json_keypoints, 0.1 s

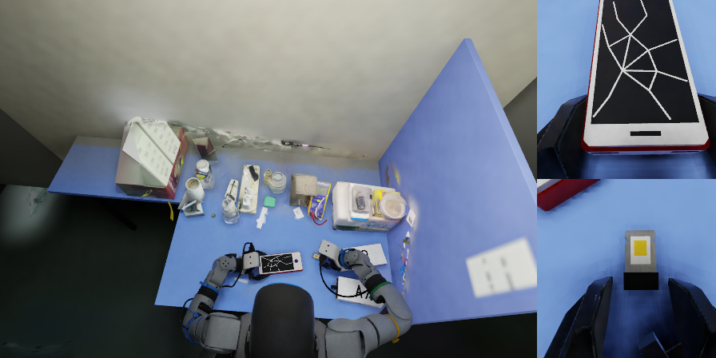R 262 -160 15, 19 47 -86, 93 -36 0, 39. L 222 53 12, 17 -86 -48, -98 -19 -2, 69. Camera 6 42 1026, 50 2 -87, 8 -100 2
{"right": {"points": [238.8, -217.1, 118.5, 234.1, -149.5, 15.1, 289.1, -171.1, 15.4]}, "left": {"points": [201.7, 156.7, 68.9, 178.6, 45.0, 10.8, 266.1, 61.5, 12.4]}}

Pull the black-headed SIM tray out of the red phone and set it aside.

{"right": {"points": [238.0, -216.8, 132.0, 231.4, -148.8, 28.8, 288.0, -169.9, 28.9]}, "left": {"points": [201.7, 156.5, 68.9, 184.2, 45.8, 10.9, 260.7, 60.4, 12.4]}}
